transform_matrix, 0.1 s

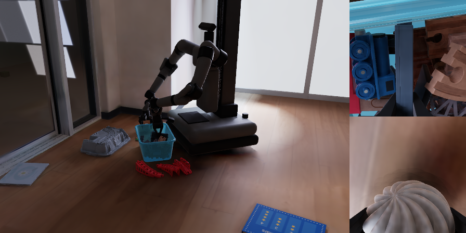R 360 -328 33, 0 19 -98, 89 -45 -8, 61. L 364 -2 110, -8 6 -99, 25 97 4, 11. Base. Camera 890 1773 908, -32 -88 -34, -94 34 0
right matrix: 0.461 0.887 0.001 0.360 0.872 -0.453 0.185 -0.328 0.165 -0.084 -0.983 0.033; gripper: 0.061
left matrix: -0.966 0.247 -0.081 0.364 0.242 0.968 0.061 -0.002 0.094 0.039 -0.995 0.110; gripper: 0.011
base: 0.000 0.000 0.000

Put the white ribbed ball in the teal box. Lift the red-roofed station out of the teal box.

right matrix: 0.461 0.887 -0.014 0.353 0.872 -0.450 0.193 -0.324 0.165 -0.101 -0.981 0.047; gripper: 0.021
left matrix: -0.965 0.248 -0.090 0.364 0.244 0.968 0.054 -0.005 0.100 0.030 -0.994 0.132; gripper: 0.000
